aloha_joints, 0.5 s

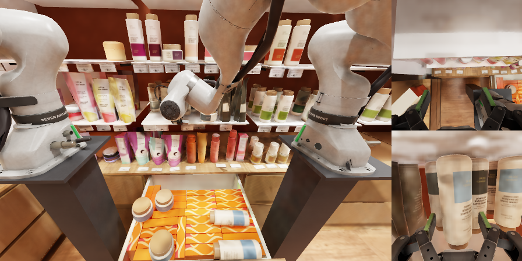R joints 129 61 -53 -117 -55 133 -32, 339 35 654, 99 -10 -13, 10 99 1, 78. L joints 27 -86 32 -157 15 97 39, 137 683 956, 49 -1 -87, 1 -100 2, 91. Camera -427 -3 851, 89 -3 -46, -2 -100 1
[0.465, -1.506, 0.564, -2.740, 0.265, 1.693, 0.673, 1.00, 2.258, 1.057, -0.925, -2.041, -0.965, 2.323, -0.556, 0.86]

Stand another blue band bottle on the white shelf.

[0.465, -1.506, 0.564, -2.740, 0.265, 1.693, 0.673, 1.00, 2.394, 0.963, -0.878, -2.067, -0.868, 2.176, -0.623, 0.86]
